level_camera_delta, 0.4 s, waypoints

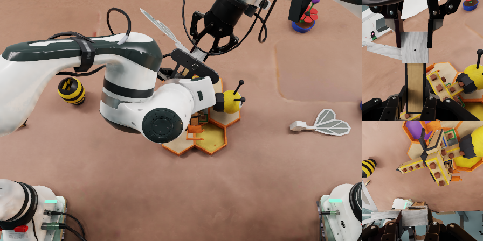R 41 688 461, -49 77 -42, 83 26 -49, 39. L -2 736 409, 13 73 67, 85 27 -46, 31. Camera 1042, -1 93 36, 100 2 0

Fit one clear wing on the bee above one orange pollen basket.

R487514485495499503461 L500498502500499500469
